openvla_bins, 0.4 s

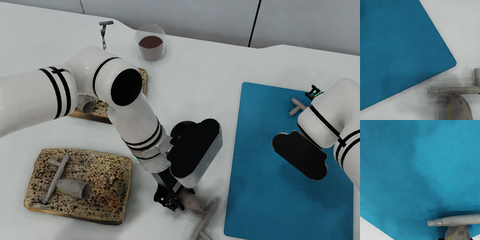R 297 -34 846, 32 -9 94, -73 -66 18, 29. L 7 140 762, 30 59 75, -56 74 -37, 29. Camera 775, 0 -43 -90

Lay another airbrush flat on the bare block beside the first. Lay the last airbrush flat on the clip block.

128 128 128 128 128 128 0 125 91 102 131 94 54 0
